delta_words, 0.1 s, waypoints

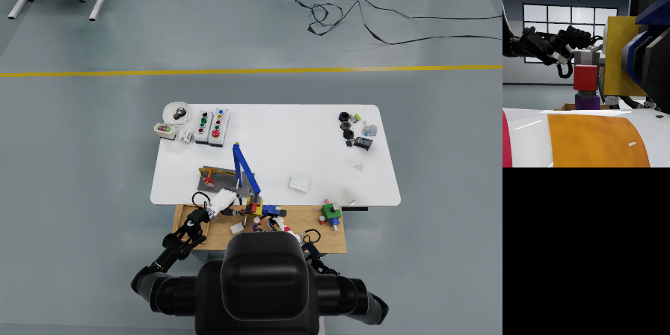R 29 1124 288, -98 -18 8, 9 -2 100, 32, tips -71 110 181, -80 171 201, -69 120 144, -87 119 134, -108 124 126. L -57 1163 371, 72 67 -20, 25 2 97, 28, tips -1 141 171, 5 194 183, 17 144 132, 32 153 122, 53 161 116. Camera 1237, 0 90 44, 100 1 0

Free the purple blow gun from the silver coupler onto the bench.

R left 13 up 3 away 1 tipaway 0 open 5t500501500i500499500 L right 0 tipaway 0 open 6t500500500i500499500
